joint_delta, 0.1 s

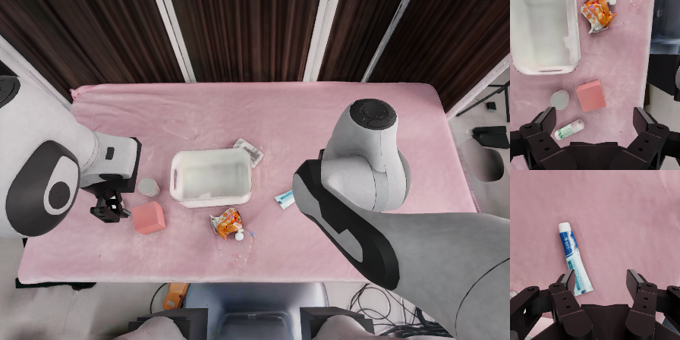R joints 6 -17 -1 -155 -1 138 36, 389 -215 183, 0 -1 -100, -97 -26 0, 58. L joints 0 -40 0 -153 -1 112 44, 335 246 312, 0 -1 -100, -100 -1 0, 85. Camera 146 -40 862, 40 2 -92, -1 -100 -3

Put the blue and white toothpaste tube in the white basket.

R519637502538508600444500
